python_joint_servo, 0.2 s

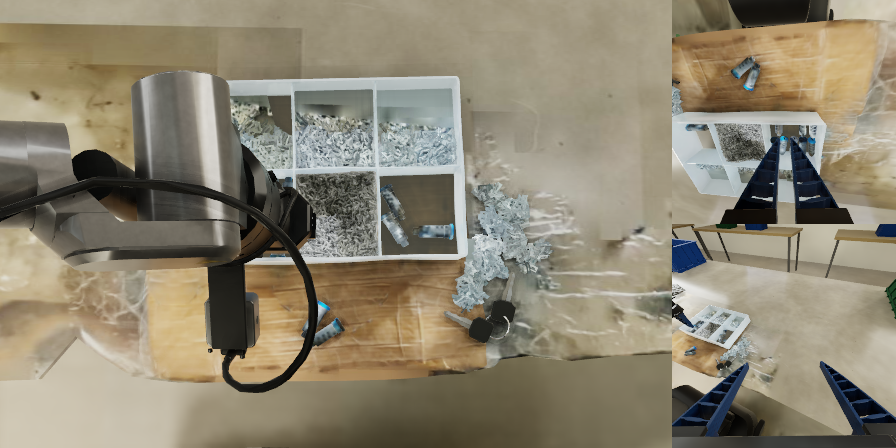R joints 50 -45 -71 -130 63 -66 51, 241 -413 239, 75 31 -59, 39 -92 0, 101. L joints -101 54 -96 -116 -87 -59 6, 312 74 58, -1 -10 -100, -2 100 -10, 13. Camera 190 -2 893, 15 0 -99, 2 -100 0
right.servo_j([0.878, -0.792, -1.248, -2.270, 1.108, -1.146, 0.896])
right.gripper.move(0.101)
left.servo_j([-1.769, 0.940, -1.679, -2.032, -1.523, -1.032, 0.099])
left.gripper.move(0.013)

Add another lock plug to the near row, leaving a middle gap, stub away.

left.servo_j([-1.837, 0.859, -1.677, -1.974, -1.475, -1.134, 0.082])
